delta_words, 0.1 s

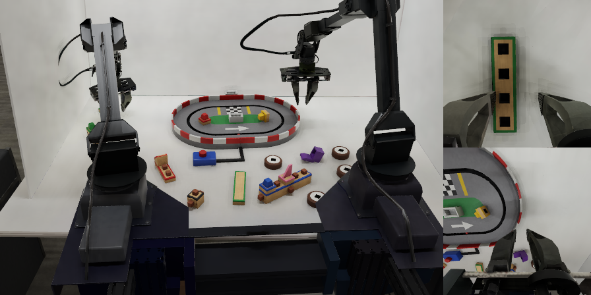R 259 597 1203, 1 100 4, 100 -1 2, 21. L -367 682 1280, -13 97 19, 83 0 55, 53. Camera 713, 0 55 84, 100 0 0

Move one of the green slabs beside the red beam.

R right 6 up 4 away 3 tipaway 1 open 1 L left 12 up 4 away 2 tipaway 1 ccw 1 tipleft 1 open 1
